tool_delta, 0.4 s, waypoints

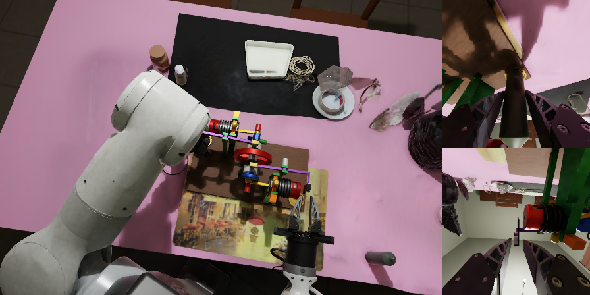R 219 772 120, 17 -7 98, -98 7 17, 20. L -59 891 347, 35 83 43, -77 0 64, 37. Camera 960, 0 95 33, 100 0 0

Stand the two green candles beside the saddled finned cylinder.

R500500501500500499499 L501501503500500500463
